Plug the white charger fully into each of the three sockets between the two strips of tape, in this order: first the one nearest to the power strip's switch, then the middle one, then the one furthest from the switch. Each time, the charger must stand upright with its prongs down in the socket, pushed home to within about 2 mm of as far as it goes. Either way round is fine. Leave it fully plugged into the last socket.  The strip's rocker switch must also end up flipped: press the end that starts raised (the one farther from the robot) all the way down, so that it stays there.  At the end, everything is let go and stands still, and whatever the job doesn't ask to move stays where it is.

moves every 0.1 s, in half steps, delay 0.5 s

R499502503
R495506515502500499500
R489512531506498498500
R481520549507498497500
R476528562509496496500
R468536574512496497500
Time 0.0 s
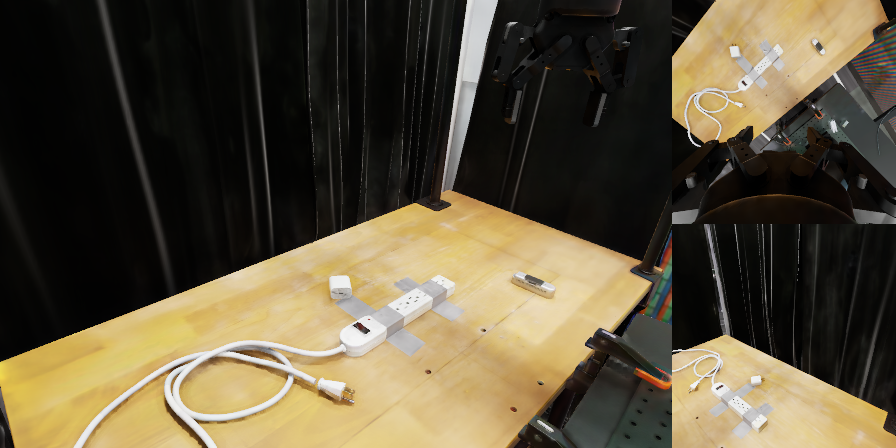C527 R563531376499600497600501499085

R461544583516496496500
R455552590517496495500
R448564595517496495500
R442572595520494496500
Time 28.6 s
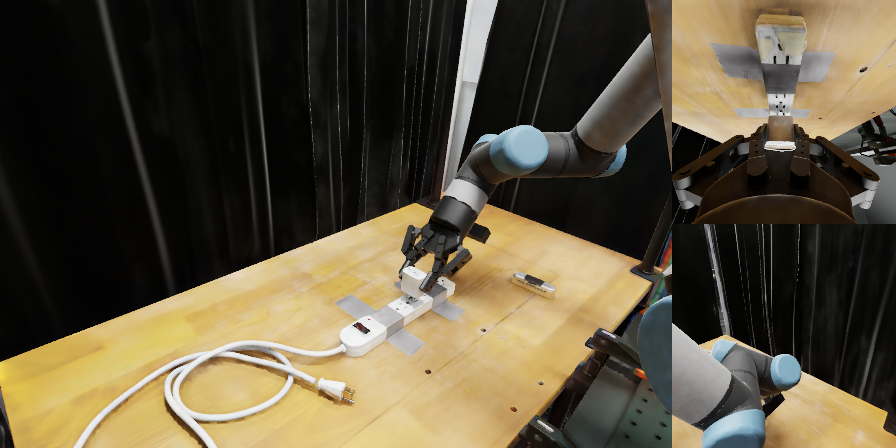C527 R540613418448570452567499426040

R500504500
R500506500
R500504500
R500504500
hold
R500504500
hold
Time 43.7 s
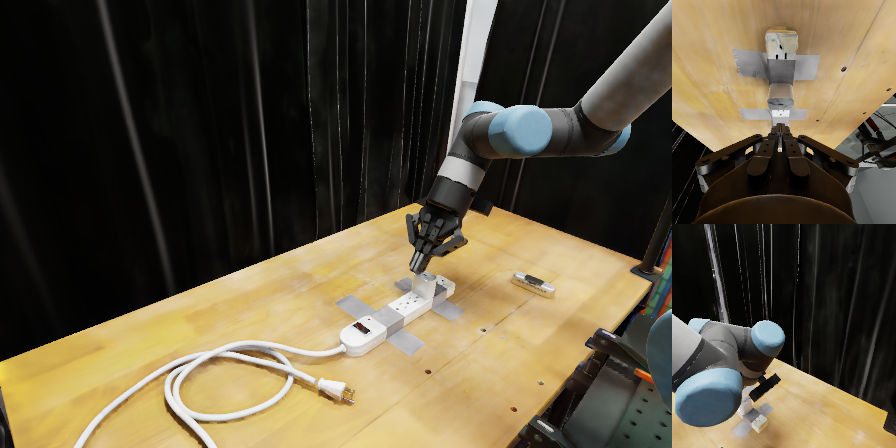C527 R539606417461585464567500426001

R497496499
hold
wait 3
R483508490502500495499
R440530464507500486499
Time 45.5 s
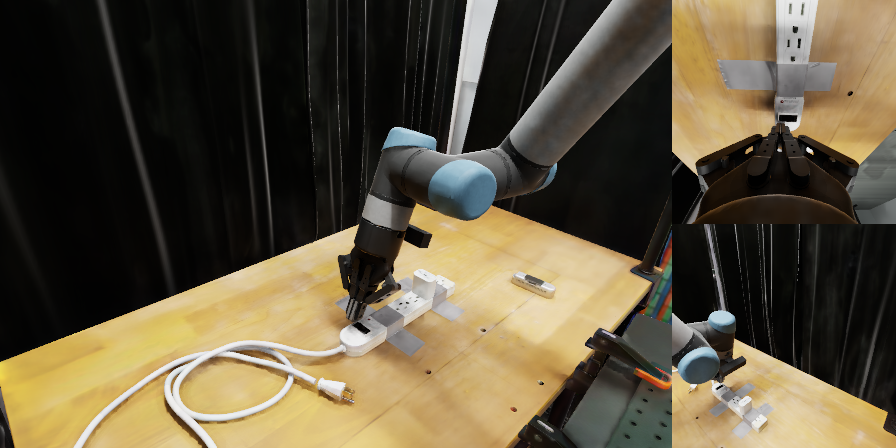C527 R511617396475594477567500426001

hold
hold
R500502500
R500504500
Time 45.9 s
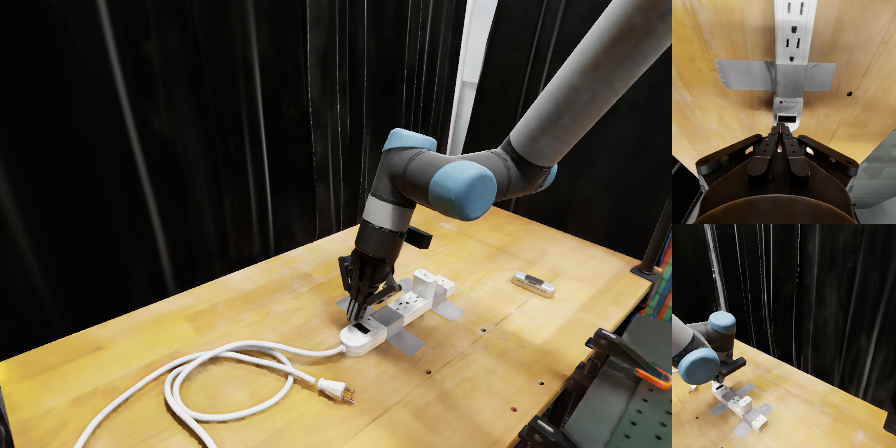C527 R511617396475594477567500426001

R500504500
R500504500
R500504500
R500504500
R500504500
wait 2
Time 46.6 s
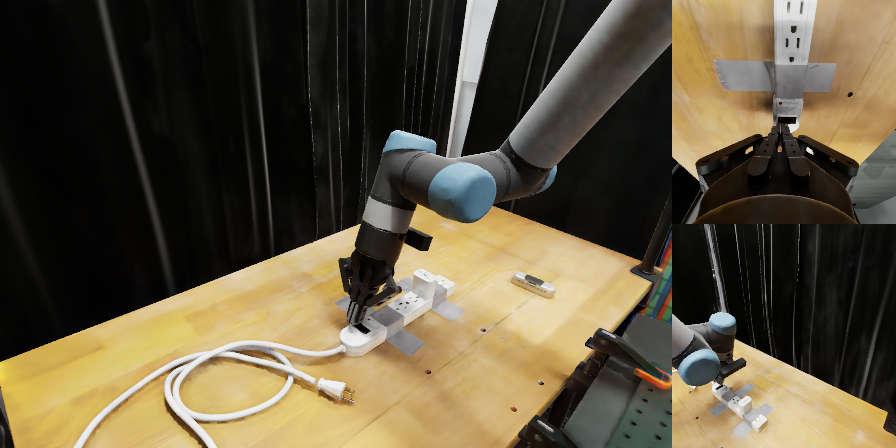C527 R511618396475594477567500426001

R500502500
hold
hold
hold
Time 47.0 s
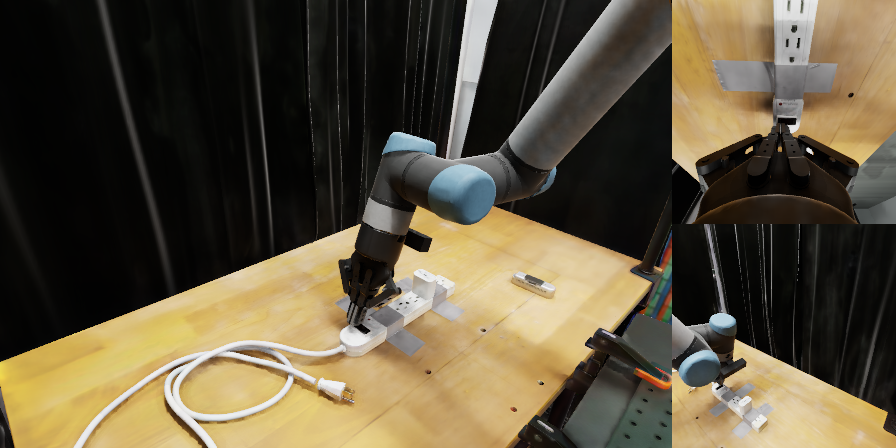C527 R511619396475594477567500426001

hold
R500502500
hold
hold
R500502500
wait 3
R500502500
R500504500
hold
R500500500
hold
R500498500
hold
R500490500
R500482500
R501464502500500500540
R499452503500500500540
R499434503501500502540
R497426503503500501540
R497428503503500501540
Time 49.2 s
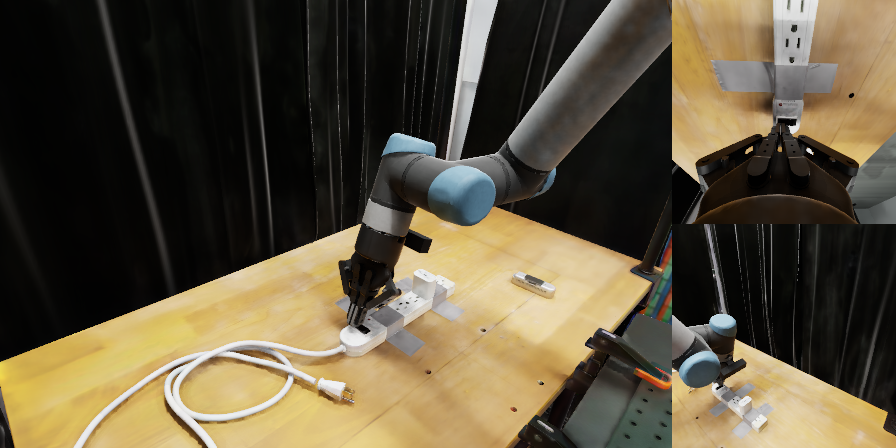C527 R511618396475594476567500426001

R497438503502500499540
R497454503500500500533
R497466503501500502521
R497480503501500502508
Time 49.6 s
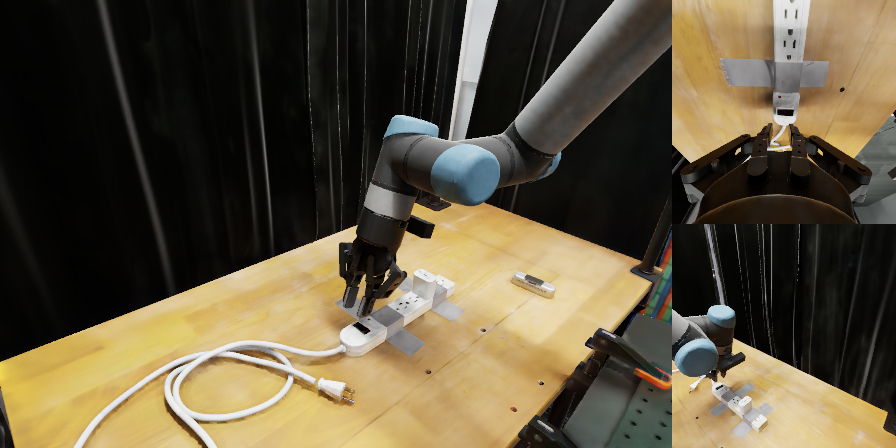C527 R512609395475594476567499426039

R497488503
R497492503
R497494503
R497494503
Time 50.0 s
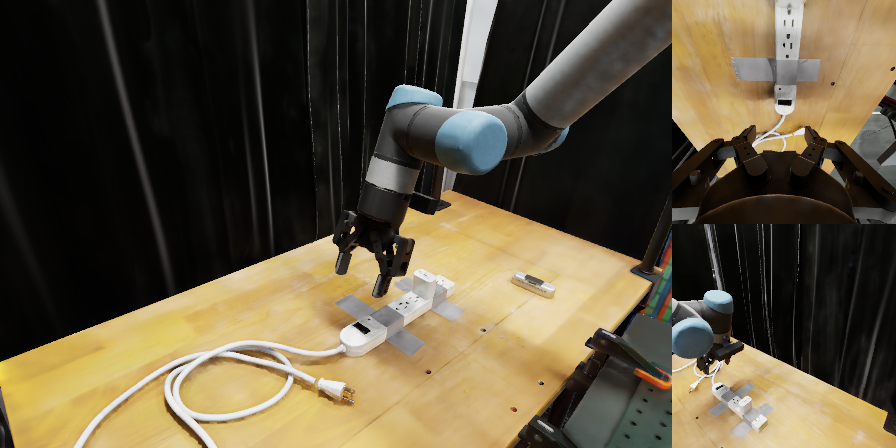C527 R512601396475594476567499426084

R496496502
R498496501
hold
hold
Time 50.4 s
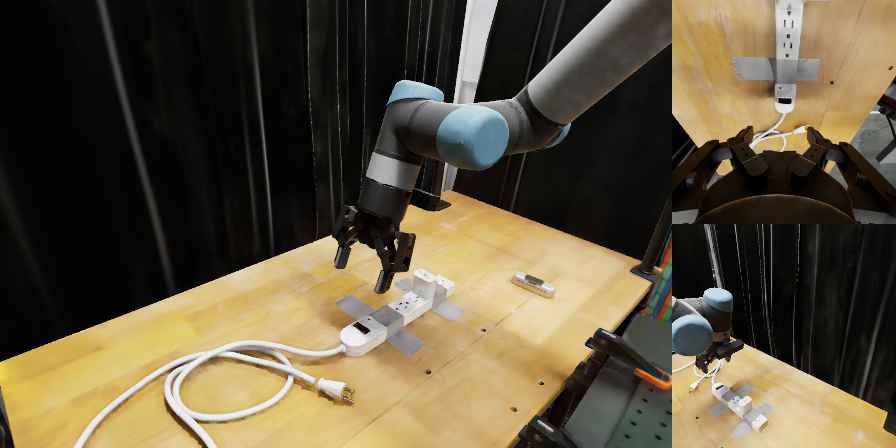C527 R512600396475594476567499426085

hold
hold
hold
hold
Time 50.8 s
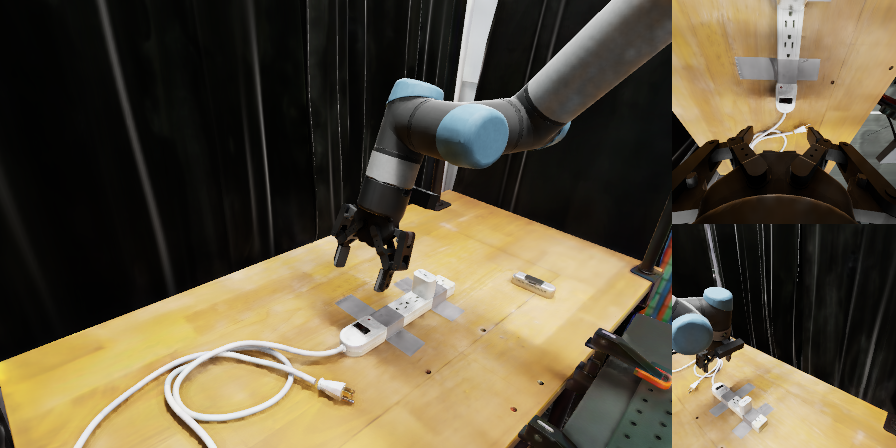C527 R511599396475594477567500426085

hold
hold
hold
hold
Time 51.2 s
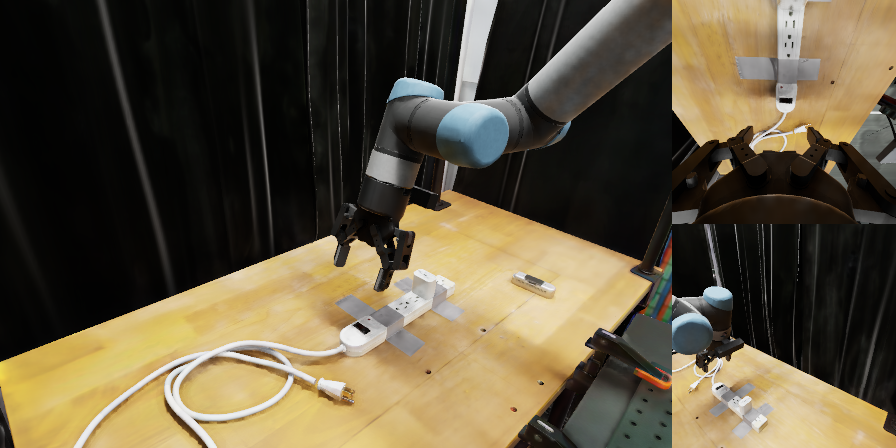C527 R511599396475594477567500426085

hold
hold
hold
hold
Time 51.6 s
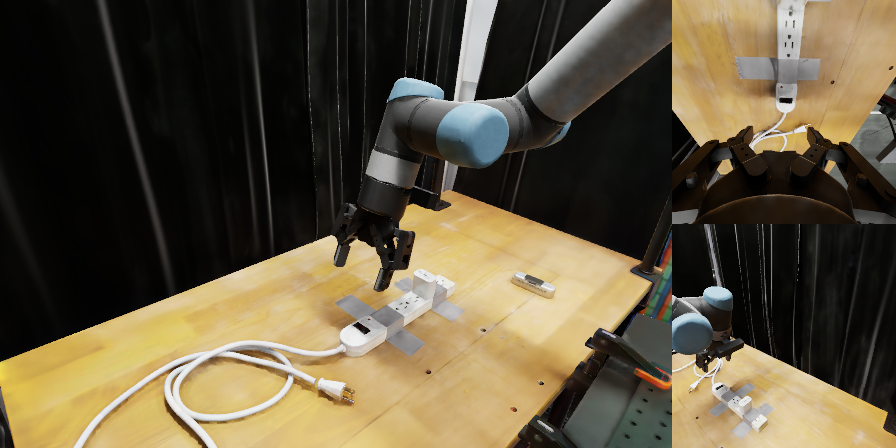C527 R511599396475594477567500426085

done
